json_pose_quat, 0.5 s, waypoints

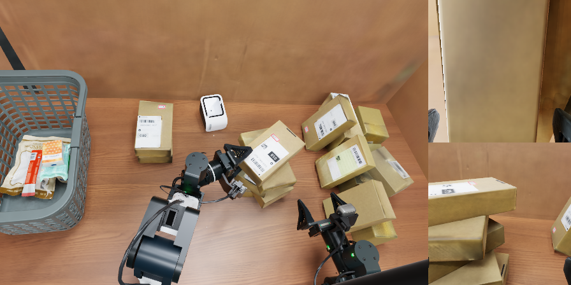R 242 -215 194, 98 18 0, 18 -98 -2, 103. L 378 -25 198, 39 -92 0, 0 0 -100, 83. Camera -17 198 921, 52 -16 -84, -9 -99 13
{"right": {"position": [0.242, -0.215, 0.194], "rotation": [0.071, -0.706, -0.059, -0.703], "gripper": 0.103}, "left": {"position": [0.378, -0.025, 0.198], "rotation": [0.141, -0.143, 0.692, -0.693], "gripper": 0.083}}

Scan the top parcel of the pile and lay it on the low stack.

{"left": {"position": [0.378, -0.026, 0.197], "rotation": [0.138, -0.146, 0.693, -0.693], "gripper": 0.043}}
